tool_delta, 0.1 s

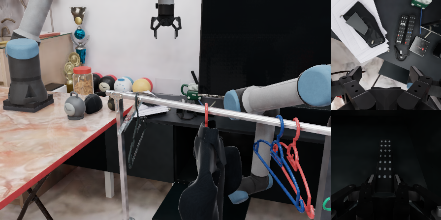R 329 937 1716, 27 62 74, 94 0 -34, 34. L 2 260 1881, 0 100 0, 100 0 7, 85. Camera 1213, 0 32 95, 100 0 0

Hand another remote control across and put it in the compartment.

R503500501500500500466 L500500500500500500501
